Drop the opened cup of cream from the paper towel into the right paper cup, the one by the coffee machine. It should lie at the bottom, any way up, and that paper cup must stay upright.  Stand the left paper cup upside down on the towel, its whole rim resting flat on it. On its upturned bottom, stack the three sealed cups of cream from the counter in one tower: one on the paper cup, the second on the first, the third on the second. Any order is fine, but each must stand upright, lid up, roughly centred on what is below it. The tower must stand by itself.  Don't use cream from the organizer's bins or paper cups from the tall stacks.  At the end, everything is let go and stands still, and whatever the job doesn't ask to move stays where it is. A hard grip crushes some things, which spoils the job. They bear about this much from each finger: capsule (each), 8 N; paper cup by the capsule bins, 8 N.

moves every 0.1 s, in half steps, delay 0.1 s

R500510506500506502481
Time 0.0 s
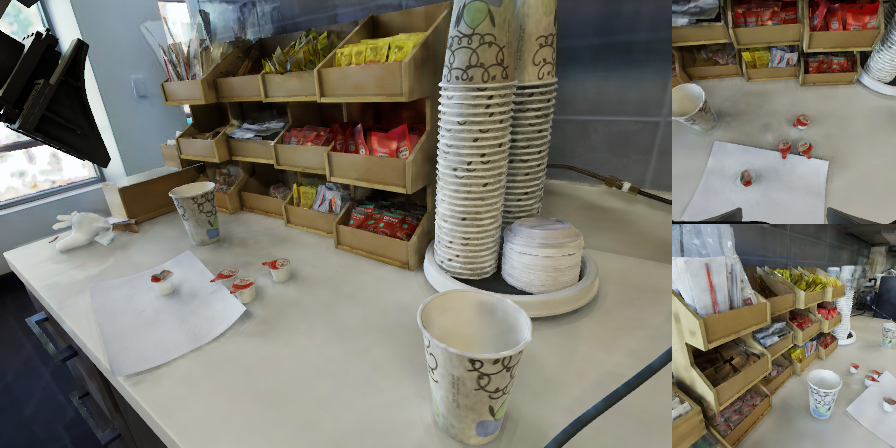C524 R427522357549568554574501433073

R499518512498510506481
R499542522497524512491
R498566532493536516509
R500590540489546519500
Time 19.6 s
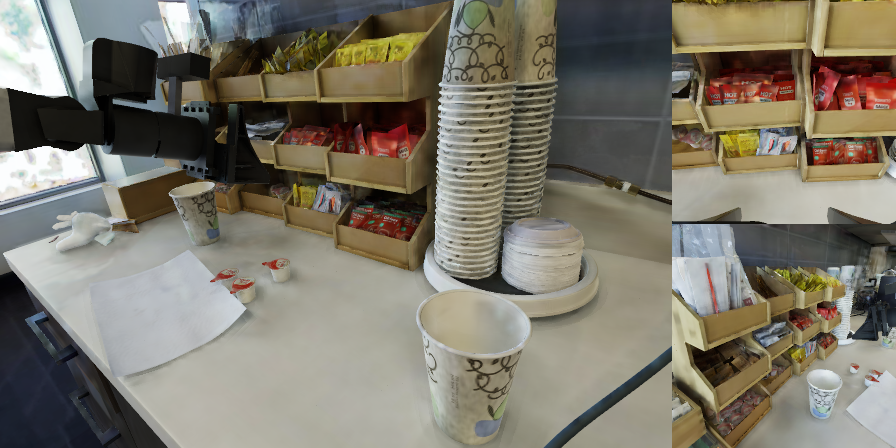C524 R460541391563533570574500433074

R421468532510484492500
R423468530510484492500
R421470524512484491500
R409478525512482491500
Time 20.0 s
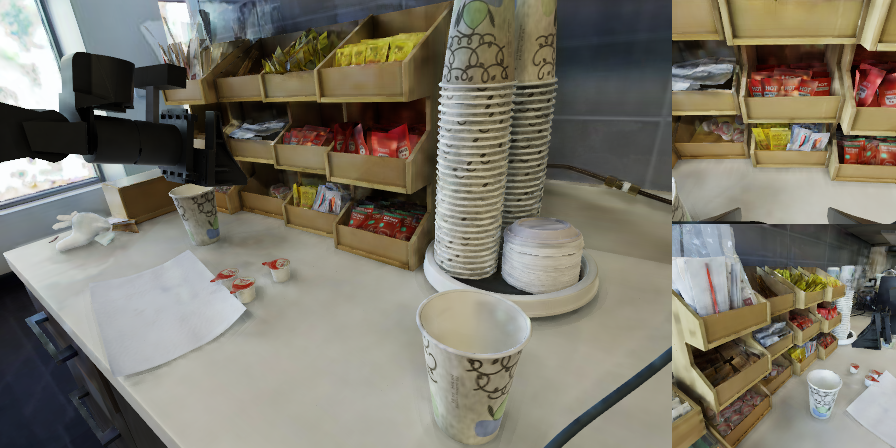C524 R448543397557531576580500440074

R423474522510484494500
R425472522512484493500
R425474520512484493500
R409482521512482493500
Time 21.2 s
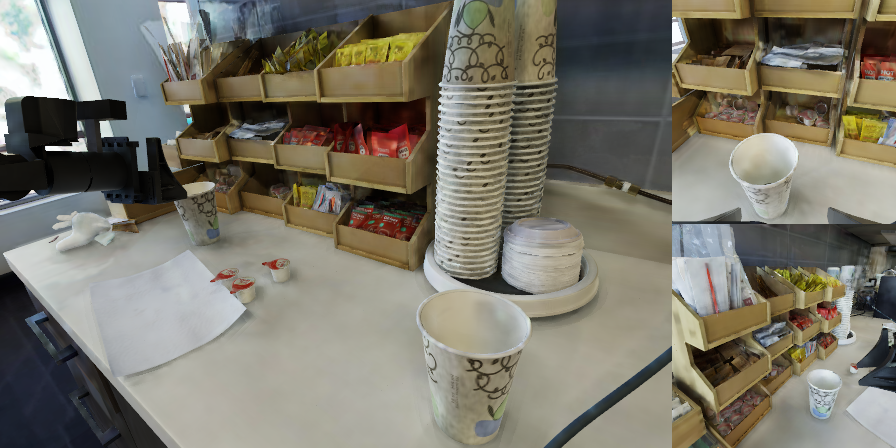C524 R418549409537525589592500462074

R475490525506494498500
R479498525504494498500
R485506521
R489500523
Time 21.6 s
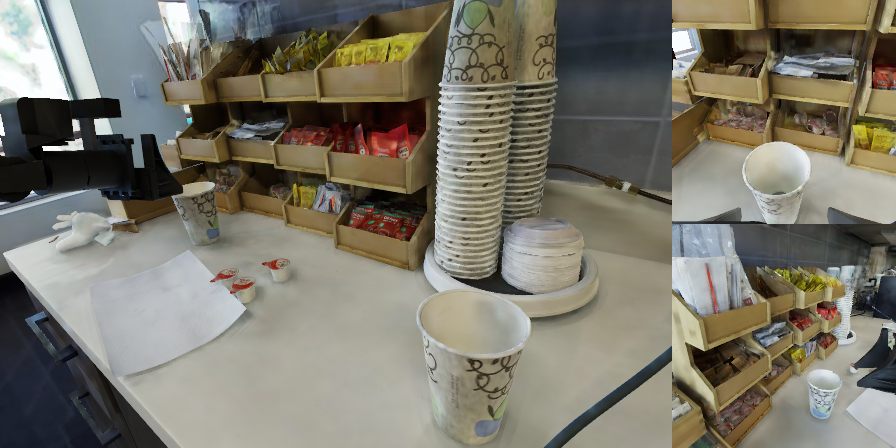C524 R416549412535523591593500464074

R491492522
R493488526
R495482526506498498500
R493474522508498498500
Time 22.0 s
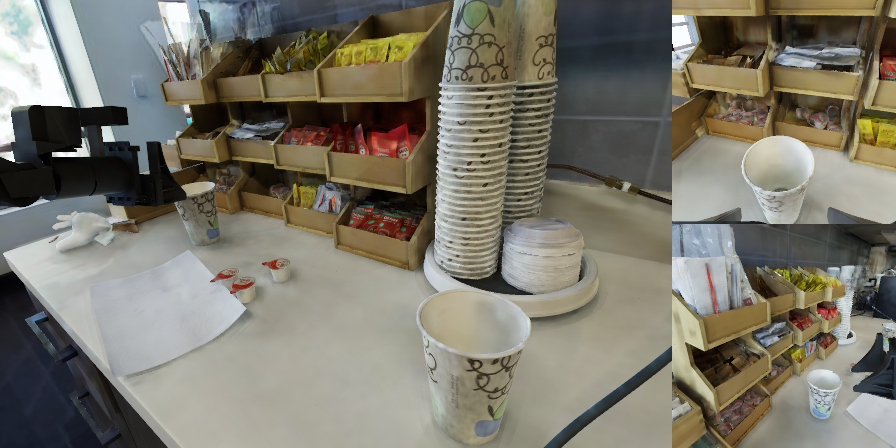C524 R416552414535525590593500464074

R491472518508498498500
R491470516506498498500
R491472514506498498500
R491474514
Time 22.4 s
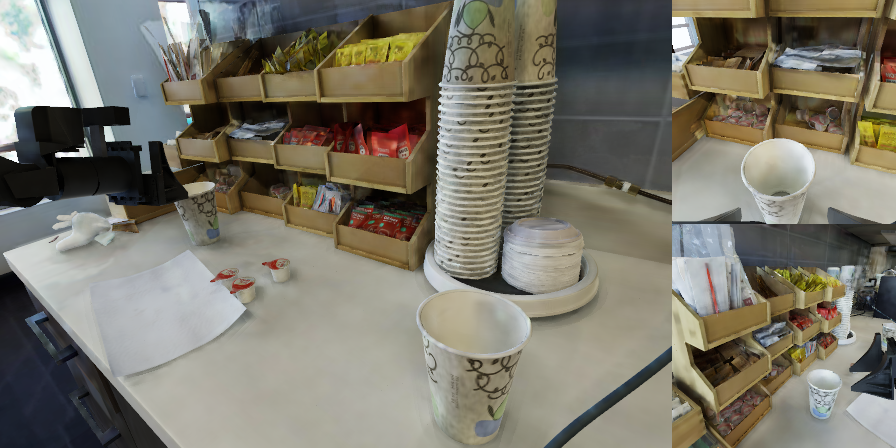C524 R416551414535524591593500464074

R491478512
R493482510
R496490506
hold
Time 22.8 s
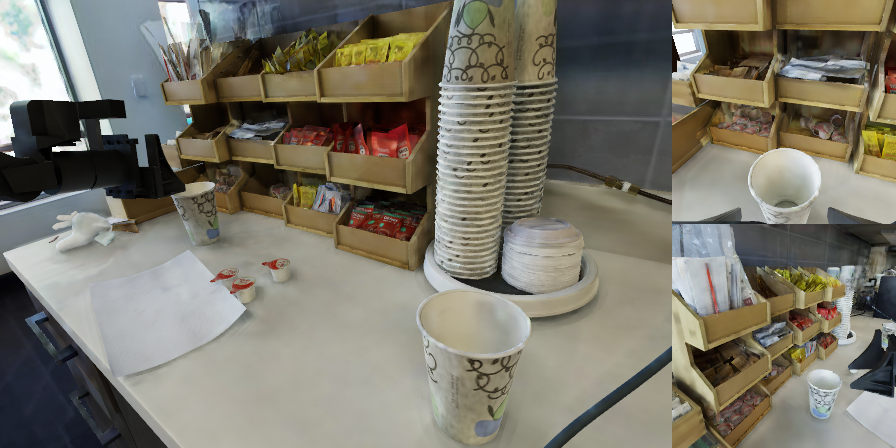C524 R415548416534521592594500466074

hold
hold
hold
hold
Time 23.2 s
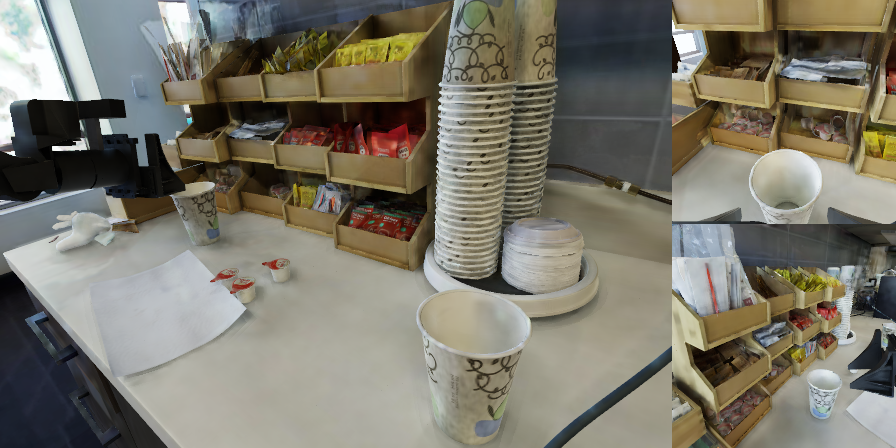C524 R415549416534522592594500466074

hold
R502530500502500500500
R502558502504500500500
R502566502
R504592498504502500500
R506594498508502498500
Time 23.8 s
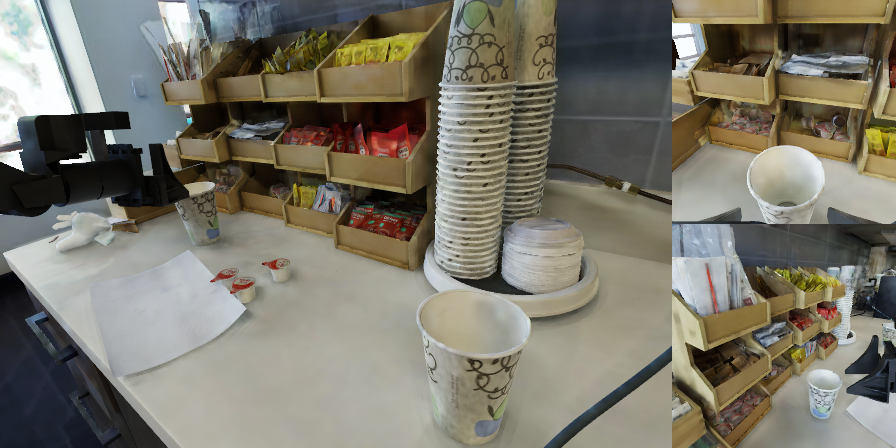C524 R415556418534520592594500466074

R506570496510502498500
R508562506514502495500
R513546515522502493500
R517542527526502491500
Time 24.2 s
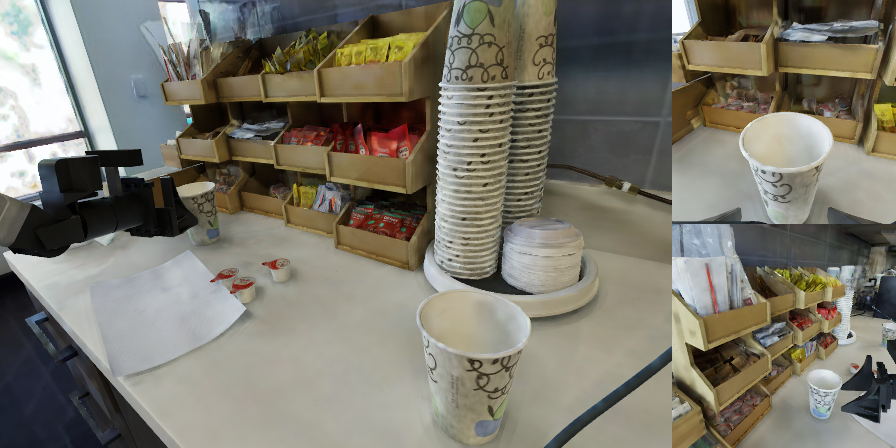C524 R416567420534515593594500466074

R520544531524502493500
R520530535522502493500
R522508539524502491500
R522484541524502491500
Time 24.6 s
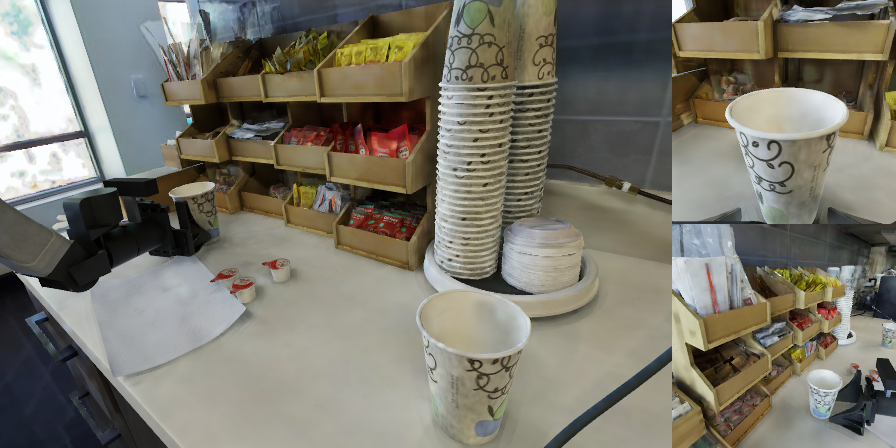C524 R418579425534509594594499466074

R522472537524502491500
R517476525520502493500
R515486517514502495500
R510496507508502498500
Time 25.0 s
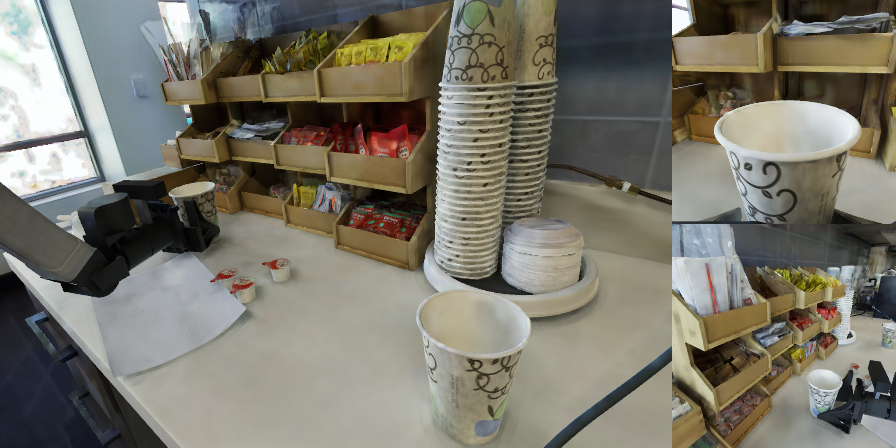C524 R420576431534499594594499466074

R508498502
R506496498
R506496498
R506498498
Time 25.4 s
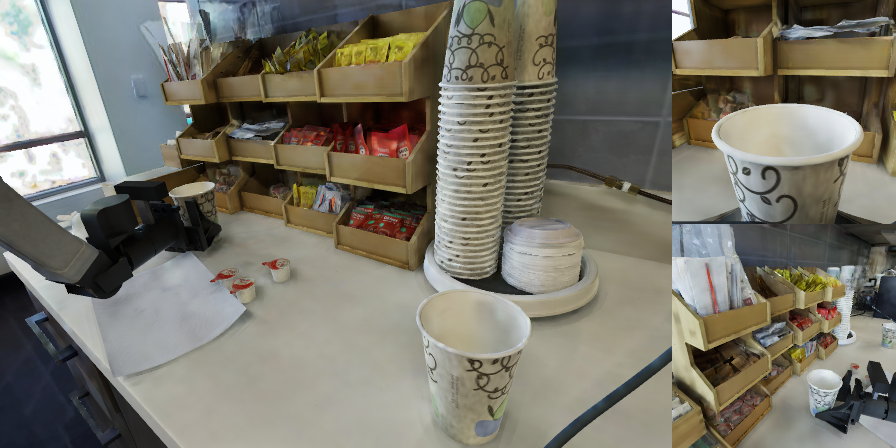C524 R421576432534497594594499466074

R506500498
R506500498502502500490
R506502496500502500490
R506502496
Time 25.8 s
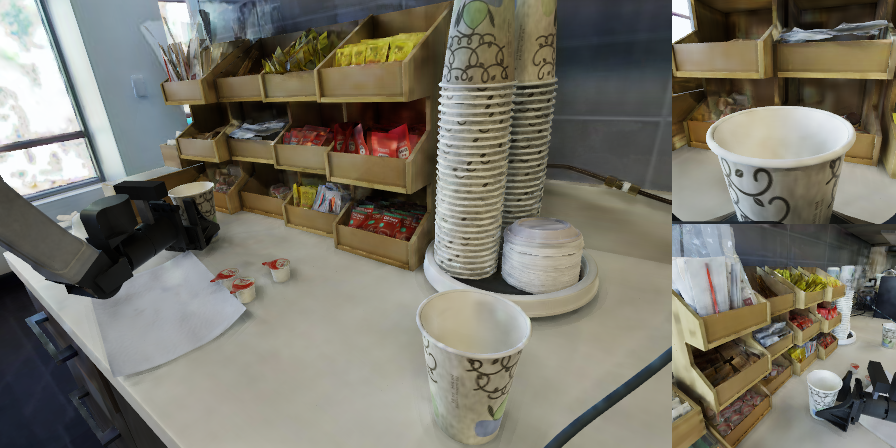C524 R421576432534496594594499466065

R504502498
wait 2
R502474502506500498500
R504444506512500495500
R504422508516500495500
R502402510520500493500
R500412506518500493500
